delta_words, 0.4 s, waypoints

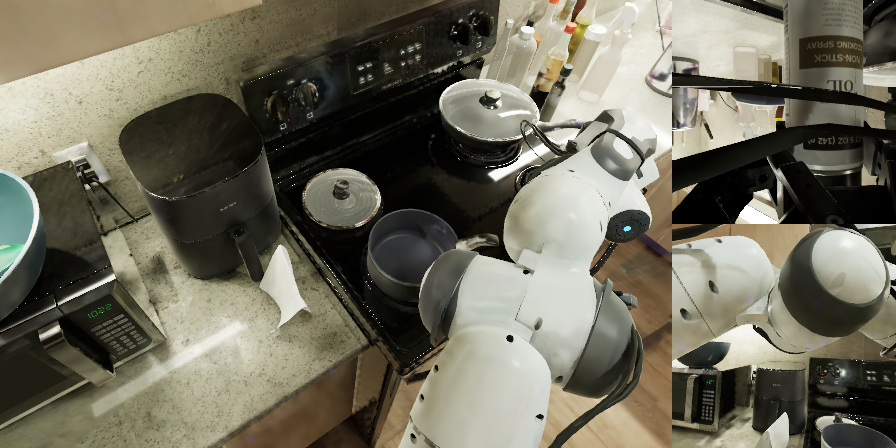R 555 680 718, 26 35 90, -96 -2 28, 52. Camera 883, 0 80 60, 100 0 0

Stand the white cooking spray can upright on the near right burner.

R left 7 down 28 away 13 tipaway 1 ccw 2 tipright 1 close 40
